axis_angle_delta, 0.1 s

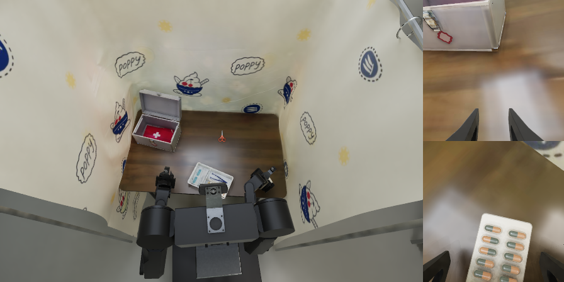R 293 -319 27, 30 -44 -85, -84 -55 -1, 85. L 353 240 96, 85 -2 -53, -14 -97 -18, 29. Camera -112 20 1296, 48 -3 -88, -7 -100 0

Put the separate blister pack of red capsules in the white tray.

right position: -0.4 -0.2 -1.0; rotation: 0.01 0.76 -0.65 0.5; gripper: 8.6
left position: 0.0 0.0 0.0; gripper: 3.0
